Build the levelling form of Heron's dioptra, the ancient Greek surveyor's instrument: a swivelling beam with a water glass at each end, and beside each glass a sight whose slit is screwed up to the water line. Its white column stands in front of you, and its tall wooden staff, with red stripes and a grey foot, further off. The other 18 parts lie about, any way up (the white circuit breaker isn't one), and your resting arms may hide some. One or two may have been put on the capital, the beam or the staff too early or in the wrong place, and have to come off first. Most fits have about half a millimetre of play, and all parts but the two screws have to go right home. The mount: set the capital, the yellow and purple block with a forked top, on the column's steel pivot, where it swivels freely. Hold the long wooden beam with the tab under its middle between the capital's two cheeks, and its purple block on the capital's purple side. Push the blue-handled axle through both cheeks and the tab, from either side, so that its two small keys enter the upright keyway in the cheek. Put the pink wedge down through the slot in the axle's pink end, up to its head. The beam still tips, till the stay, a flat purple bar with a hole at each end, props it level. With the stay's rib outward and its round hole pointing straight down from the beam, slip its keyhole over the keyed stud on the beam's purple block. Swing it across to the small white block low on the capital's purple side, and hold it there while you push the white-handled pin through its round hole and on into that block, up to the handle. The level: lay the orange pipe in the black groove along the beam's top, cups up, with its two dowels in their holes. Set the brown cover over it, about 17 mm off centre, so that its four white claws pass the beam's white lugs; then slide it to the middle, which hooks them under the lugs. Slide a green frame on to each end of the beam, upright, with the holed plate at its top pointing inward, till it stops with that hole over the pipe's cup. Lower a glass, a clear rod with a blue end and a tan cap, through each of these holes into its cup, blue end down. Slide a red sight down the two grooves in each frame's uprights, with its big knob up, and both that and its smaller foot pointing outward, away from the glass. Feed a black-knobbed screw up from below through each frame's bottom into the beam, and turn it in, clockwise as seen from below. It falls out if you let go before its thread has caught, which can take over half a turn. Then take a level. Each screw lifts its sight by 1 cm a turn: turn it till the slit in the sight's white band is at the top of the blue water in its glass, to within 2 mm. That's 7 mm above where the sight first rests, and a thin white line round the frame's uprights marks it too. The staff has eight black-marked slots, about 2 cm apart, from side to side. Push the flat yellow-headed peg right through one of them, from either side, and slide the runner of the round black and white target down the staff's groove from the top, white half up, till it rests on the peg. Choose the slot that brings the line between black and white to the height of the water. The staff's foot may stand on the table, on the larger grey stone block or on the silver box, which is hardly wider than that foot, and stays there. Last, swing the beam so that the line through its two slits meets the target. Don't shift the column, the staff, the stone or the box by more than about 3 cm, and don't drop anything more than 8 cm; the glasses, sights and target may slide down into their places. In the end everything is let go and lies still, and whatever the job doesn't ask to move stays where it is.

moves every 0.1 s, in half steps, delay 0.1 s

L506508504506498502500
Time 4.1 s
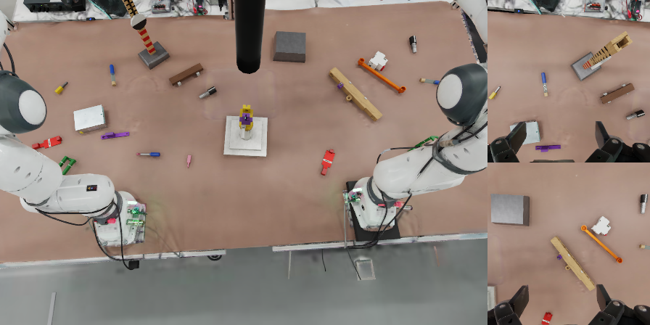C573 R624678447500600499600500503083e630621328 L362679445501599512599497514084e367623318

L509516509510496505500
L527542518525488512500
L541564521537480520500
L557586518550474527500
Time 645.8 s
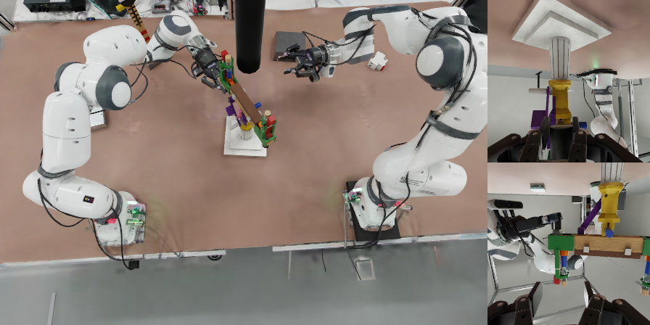C573 R533716412408485463537503407054e634641361 L484738399561525425577500563028e391666359

L481494487504436502490
L479494487504434504490
L479494489504434504490
L481494489504434504490
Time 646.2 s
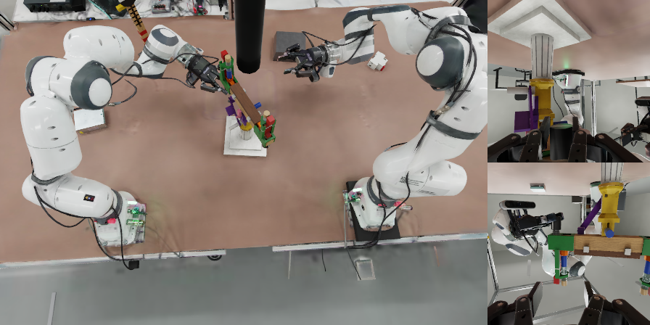C573 R533716412408485463537503407054e634641361 L485738400582524448554500584028e386650350

L481494489504434504490
L483494491504436502490
L483494491504436504490
L483494491504438504490
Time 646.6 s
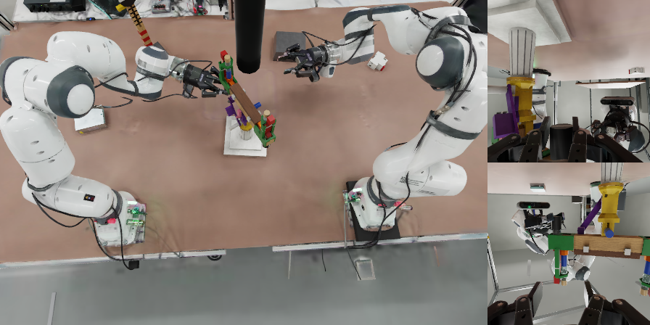C573 R533716412408485463537503407054e634641361 L485738401595524479522501598028e384637339

L483494491502438504490
L483494491502440504490
L483494491502440504490
L484494493502440504490
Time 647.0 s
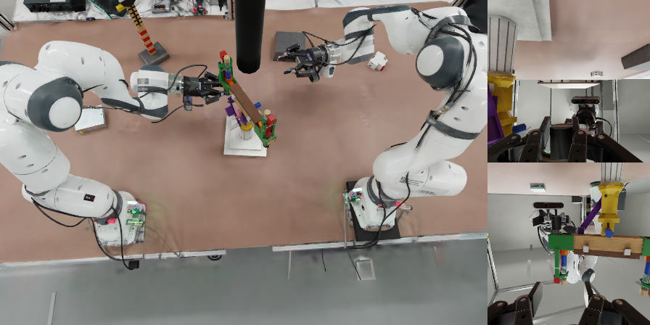C573 R533716412408485463537503407054e634641361 L484738401596524512488502599028e383630328

L486494493502446506490
L488494493502450506490
L489494491502464504490
L491494491502476504490
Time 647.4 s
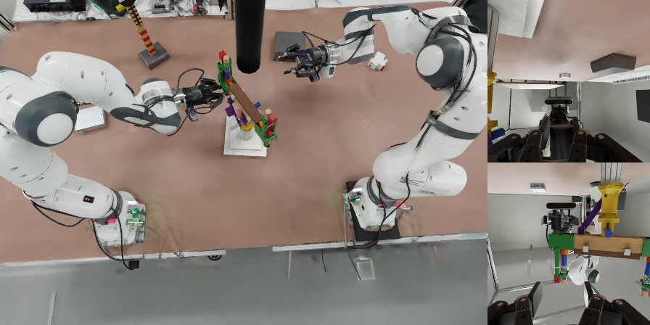C573 R533716412408485463537503407054e634641361 L483738402588525540459501591028e385626321

L493494492502488502490
L496494494502494502490
L498494494
L498494494
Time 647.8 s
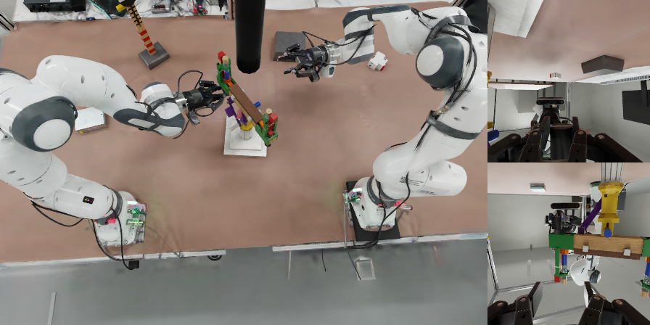C573 R533716412408485463537503407054e634641361 L482738401585525546452501588028e385625319

L498494494
L498494494
L500494494
L502494496
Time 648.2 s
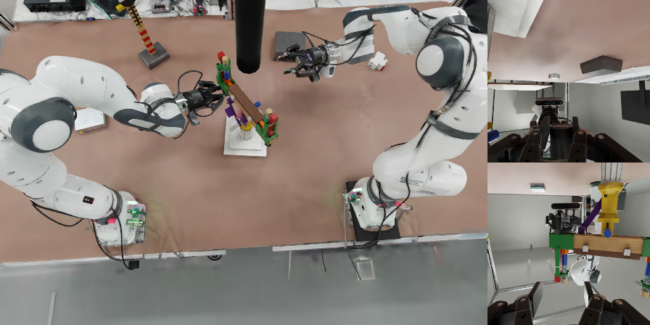C573 R533716412408485463537503407054e634641361 L482738401584526547451501587028e385625318

L504494496
L504494498
L506494498
L504496500
